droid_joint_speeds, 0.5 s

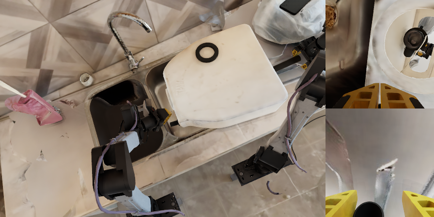R joints -53 137 120 -73 -13 34, 311 -582 45, 19 13 -97, -98 -4 -20, 46. L joints -13 109 45 14 56 -47, 337 15 41, 17 -89 -43, 11 -42 90, 0. Camera 0 6 914, 39 2 -92, -37 -91 -18

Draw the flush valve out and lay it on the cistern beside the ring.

[0.19, -0.58, -0.98, 0.70, 0.12, 0.24, 0.51, 0.00, 0.00, 0.00, 0.00, 0.00, 0.00, 1.00]
